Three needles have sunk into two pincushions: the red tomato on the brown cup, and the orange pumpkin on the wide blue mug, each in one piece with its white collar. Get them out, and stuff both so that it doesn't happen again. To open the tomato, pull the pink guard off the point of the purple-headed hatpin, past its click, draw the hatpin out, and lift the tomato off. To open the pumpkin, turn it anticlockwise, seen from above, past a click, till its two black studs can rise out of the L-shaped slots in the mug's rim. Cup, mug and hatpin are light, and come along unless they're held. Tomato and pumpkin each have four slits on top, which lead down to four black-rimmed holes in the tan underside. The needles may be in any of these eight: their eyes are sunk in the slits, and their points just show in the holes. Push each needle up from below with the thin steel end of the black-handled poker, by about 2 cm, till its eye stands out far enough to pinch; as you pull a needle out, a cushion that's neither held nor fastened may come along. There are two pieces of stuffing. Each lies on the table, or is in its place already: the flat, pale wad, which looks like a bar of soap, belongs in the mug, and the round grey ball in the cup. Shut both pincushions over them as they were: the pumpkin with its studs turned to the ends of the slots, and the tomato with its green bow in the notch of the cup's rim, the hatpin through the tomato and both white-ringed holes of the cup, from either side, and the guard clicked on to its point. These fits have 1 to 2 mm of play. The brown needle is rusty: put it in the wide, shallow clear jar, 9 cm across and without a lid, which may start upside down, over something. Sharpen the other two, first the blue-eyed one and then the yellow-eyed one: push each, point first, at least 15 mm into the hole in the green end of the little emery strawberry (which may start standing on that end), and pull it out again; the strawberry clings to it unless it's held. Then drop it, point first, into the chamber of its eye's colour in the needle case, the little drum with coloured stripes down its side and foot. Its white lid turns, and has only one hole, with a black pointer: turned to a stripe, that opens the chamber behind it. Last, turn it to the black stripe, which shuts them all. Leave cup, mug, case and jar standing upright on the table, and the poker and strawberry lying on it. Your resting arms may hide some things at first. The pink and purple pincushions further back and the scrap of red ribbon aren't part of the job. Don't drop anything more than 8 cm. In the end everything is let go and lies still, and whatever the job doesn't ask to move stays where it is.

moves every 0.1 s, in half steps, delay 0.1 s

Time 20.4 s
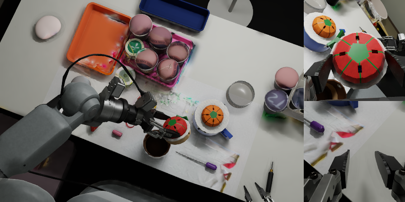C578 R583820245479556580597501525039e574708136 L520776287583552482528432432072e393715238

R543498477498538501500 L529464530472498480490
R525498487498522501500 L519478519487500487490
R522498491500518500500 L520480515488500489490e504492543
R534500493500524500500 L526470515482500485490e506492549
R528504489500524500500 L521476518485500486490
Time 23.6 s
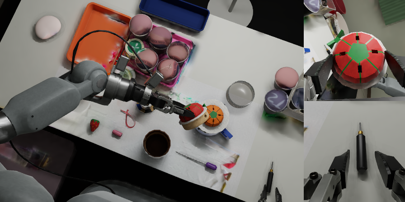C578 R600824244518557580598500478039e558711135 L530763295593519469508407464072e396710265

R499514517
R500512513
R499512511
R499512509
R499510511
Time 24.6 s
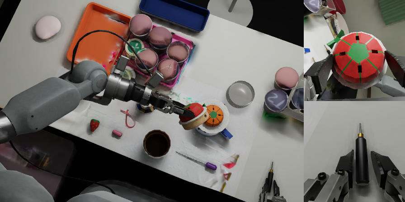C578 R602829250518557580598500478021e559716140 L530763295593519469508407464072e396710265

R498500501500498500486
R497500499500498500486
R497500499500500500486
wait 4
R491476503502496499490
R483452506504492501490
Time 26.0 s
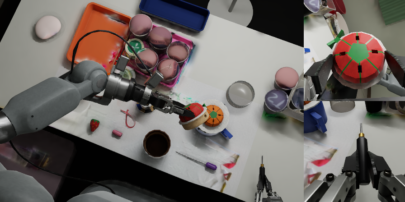C578 R588811254500550586600503498016e563708133 L530763295593519469508407464072e396710265

R419430529513468502490
R417432530513468502490
R419432529513470502490
R417434530513470502490
R417434530513470502490
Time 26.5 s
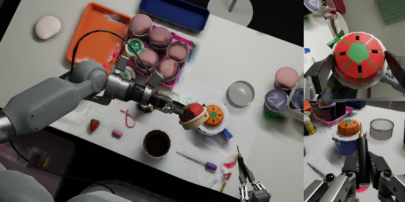C578 R568794262476540588597504525016e568704131 L530763295593519469508407464072e396710265

R418434533516470503490
R417434536516470503490
R420436539513470502490
R420436544513468502490
R454462528508482499490
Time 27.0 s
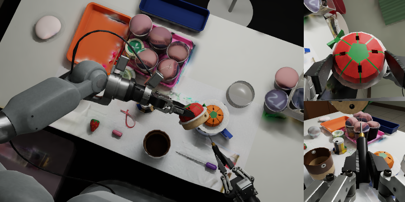C578 R547778270452528583587502550016e574705134 L530763295593519469508407464072e396710265

R487488511504494499490
R497502499
hold
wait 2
R506496506
R512492511
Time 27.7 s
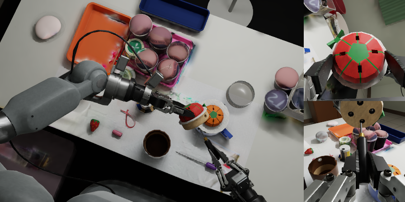C578 R543774273447526581584501555016e576707137 L530763295593519469508407464072e396710265

R513492515
R513492513
R510492511
R509494509
R506492511
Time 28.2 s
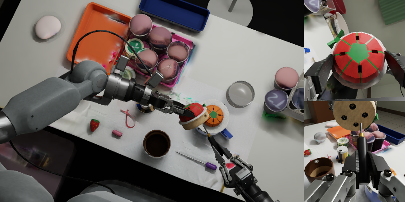C578 R546773275447526581584501555016e578708138 L530763295593519469508407464072e396710265

R504492511
R501492510
R502496506
R503498503
hold
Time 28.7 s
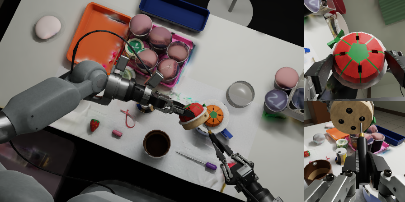C578 R546772277447526581584501555016e578708139 L530763295593519469508407464072e396710265

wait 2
R498496507
R496494512
R494494513
R494496506
R495498504
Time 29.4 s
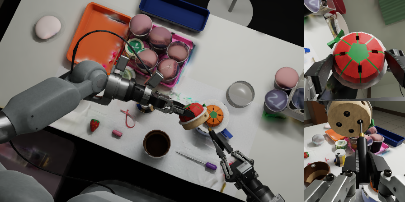C578 R546771279447526581584501555016e578709139 L530763295593519469508407464072e396710265

R495498504
R493498504
R493498504
R493498504
R492498509
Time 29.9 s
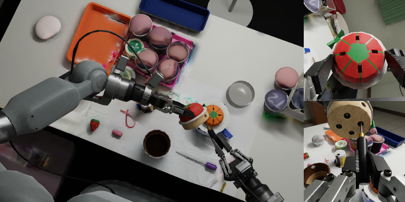C578 R545770280447526581584501555016e578709140 L530763295593519469508407464072e396710265

R491496511
R494496508
R497498503
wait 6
R496496506
R492494509
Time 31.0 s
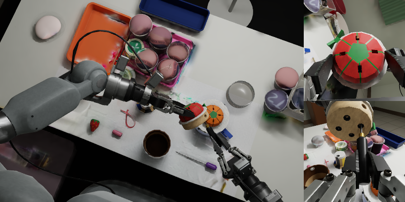C578 R544770282447526581584501555016e578710141 L530763295593519469508407464072e396710265

R492494509
R492496509
R493496511
R494496508
R497498505
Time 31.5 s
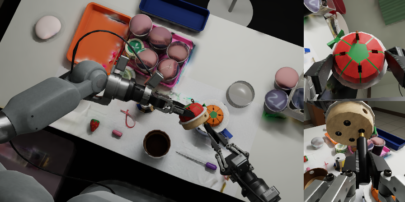C578 R542769284447526581584500555016e577711142 L530763295593519469507407464072e396710265

hold
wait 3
R511508484
R522514465
R521520455
R511520456
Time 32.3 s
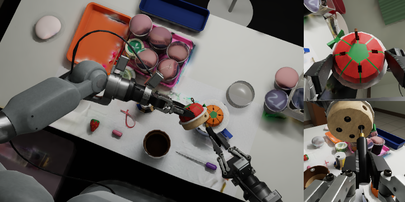C578 R544769281447526581584500555016e578710141 L530763295593519469507407464072e396710265

R504514473
R492510484
R483504487
R478504484
R481502487
